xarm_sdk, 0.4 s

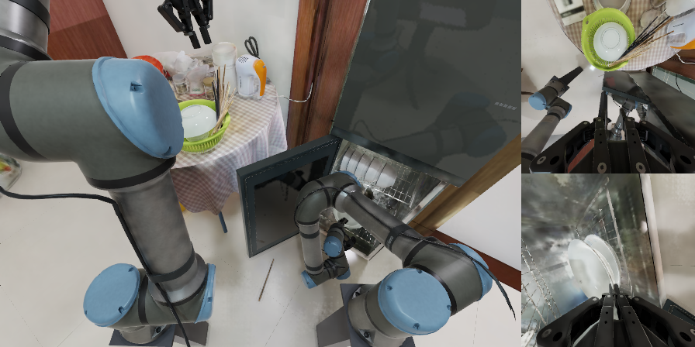R 506 -417 89, 69 -39 -61, -35 55 -76, 4. L 495 155 1027, -20 -25 -95, 77 -64 1, 30. Camera -111 -2 1273, 63 2 -78, 2 -100 0
right.set_servo_cartesian([505.7, -416.5, 88.8, -128.7, 14.2, -130.9])
right.set_gripper_position(41)
left.set_servo_cartesian([495.4, 155.4, 1026.8, 179.4, 18.6, 50.0])
left.set_gripper_position(289)

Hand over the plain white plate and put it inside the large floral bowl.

right.set_servo_cartesian([512.5, -422.0, 85.7, -126.1, 14.4, -130.2])
right.set_gripper_position(0)
left.set_servo_cartesian([495.4, 155.3, 1026.8, 179.4, 18.6, 50.0])
left.set_gripper_position(296)
